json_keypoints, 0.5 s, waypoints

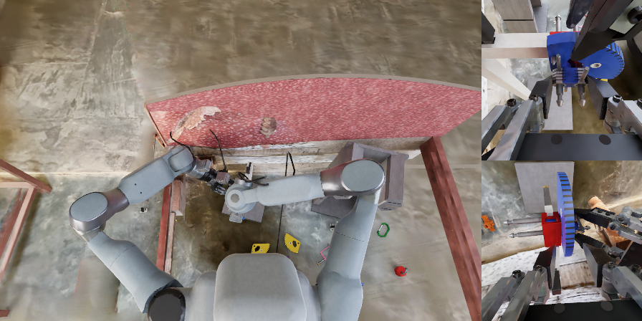R 419 31 441, 42 2 -91, 19 98 11, 35. L 427 48 386, -19 -68 -70, -96 26 1, 40. Camera 53 30 1549, 40 -1 -91, -1 -100 0
{"right": {"points": [369.0, 28.5, 550.4, 413.8, 4.7, 438.2, 424.2, 58.1, 444.4]}, "left": {"points": [450.2, 130.3, 470.9, 398.4, 56.2, 386.6, 456.2, 40.3, 386.2]}}

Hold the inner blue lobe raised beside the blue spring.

{"right": {"points": [368.7, 28.6, 550.7, 412.4, 3.6, 438.2, 422.9, 58.5, 444.1]}, "left": {"points": [449.5, 125.7, 470.9, 417.0, 46.2, 386.4, 436.3, 40.9, 386.3]}}
